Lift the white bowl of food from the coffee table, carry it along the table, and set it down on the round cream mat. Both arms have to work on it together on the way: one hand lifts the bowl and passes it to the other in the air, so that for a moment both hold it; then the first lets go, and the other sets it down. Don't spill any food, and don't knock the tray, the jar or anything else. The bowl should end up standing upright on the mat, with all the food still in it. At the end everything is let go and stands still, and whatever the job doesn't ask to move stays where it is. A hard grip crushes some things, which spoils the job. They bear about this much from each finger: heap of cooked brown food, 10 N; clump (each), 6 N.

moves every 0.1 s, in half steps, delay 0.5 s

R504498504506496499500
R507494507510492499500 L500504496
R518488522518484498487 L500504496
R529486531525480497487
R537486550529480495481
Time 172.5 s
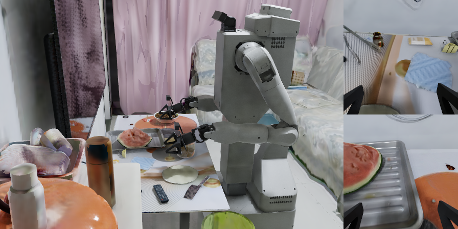C520 R479690764408538492492501600089e638677774 L491690643407537492490496599089e648678665

R542486555527480495488
R534490538519484496494
R536492538519486496486
R541490543521484496486
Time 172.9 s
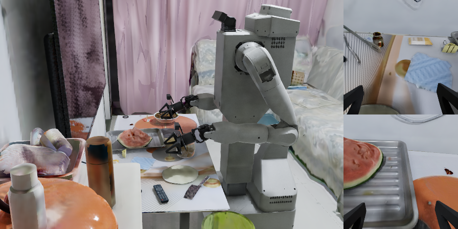C520 R481688767409539488484492598079e639676782 L491690643407537492490496599089e648678665

R539490545519486496494
R543498549521484494487
R545498549521482496487
R542500541517484496494e535454530
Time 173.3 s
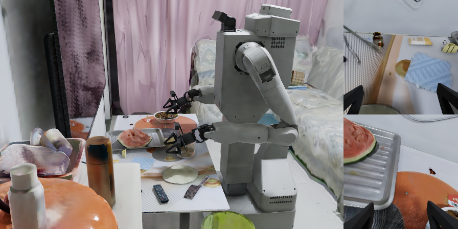C520 R487686777411544485473475593059e643668801 L491690643407537492490496599089e648678665

R543506547519486494491e536458516
R545504549519486496491
R542506541517486496495
R545516547519486494500e537470494
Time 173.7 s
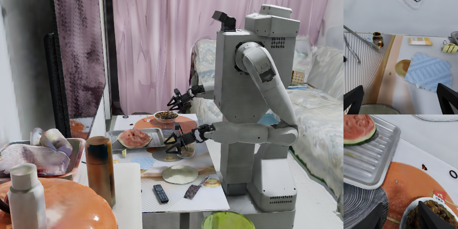C520 R495684787414547483463463585038e649659813 L491690643407537492490496599089e648678665

R545516549521484494500e537480478
R539514549516492498500
R543520547519488494500
R546524552523482493500e529502455
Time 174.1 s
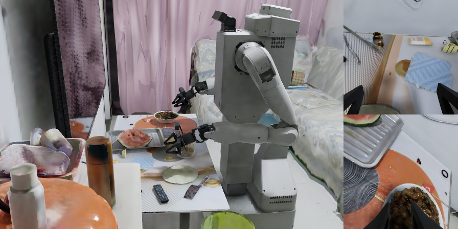C520 R502683797416551481454452575025e656649819 L491690643407537492490496599089e648678665

R531514542516490498500e521524440
R528518533514492498500
R529520531521482496500
R518520538531478495500e499510488
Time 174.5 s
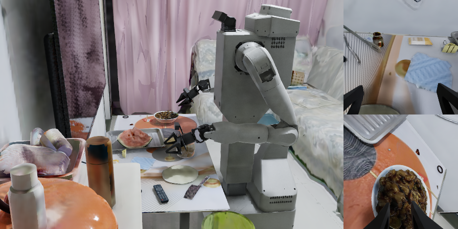C520 R510685806420556480445443561025e662644818 L491690643407537492490496599089e648678665

R512528536529480495500e494520483
R500528516525480497500
R493524511527482497500
R490522503529480495500e479530490
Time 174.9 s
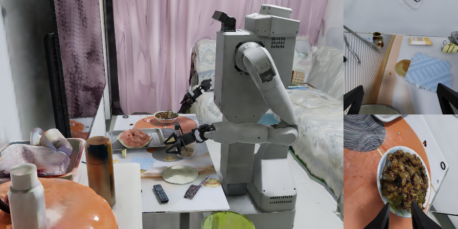C520 R516689814423561479437436545025e665644813 L491690643407537492490496599089e648678665

R486516500527480497500e477542475
R484508498512490501500
R490508497508492501500
R494510499512492497500e484538460
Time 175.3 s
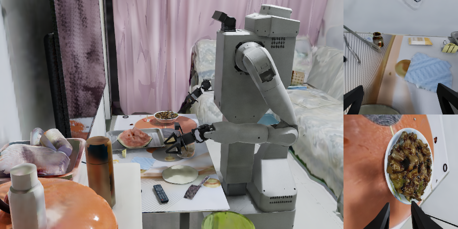C520 R519695821429568483430431520025e664645813 L491690643407537492490496599089e648678665

R490510499514490498500e480550447
R487504494506498501500
R489506495504498502500
R492508499506496499500e483534458
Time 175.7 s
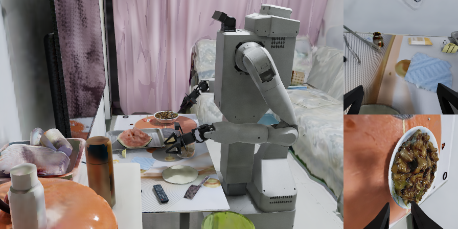C520 R516698821432571485428431499025e660650811 L491690643407537492490496599089e648678665

R494506499e480542443
R491498495
R497498494
hold
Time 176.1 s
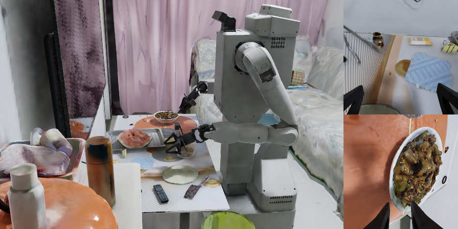C520 R515699821433573487427432489025e657656806 L491690643407537492490496599089e648678665

hold
hold
R502512504
R501524506
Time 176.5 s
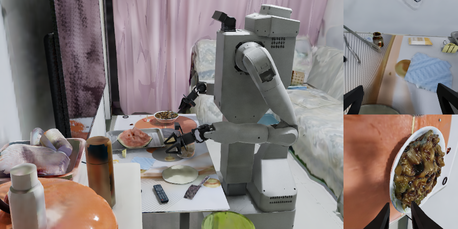C520 R514700821434574488427433486025e655661800 L491690643407537492490496599089e648678665

R497530506e484526464
R492528503e477534455
R483522494
R481516492
R480514496502498502493
R480514498502498502493e475524475
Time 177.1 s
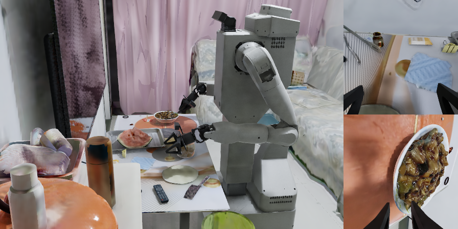C520 R514703822434575488427433486025e655661799 L491690643407537492490496599089e648678665

R480514496500500500493e473528471
R481512494
R486514496
R488516497
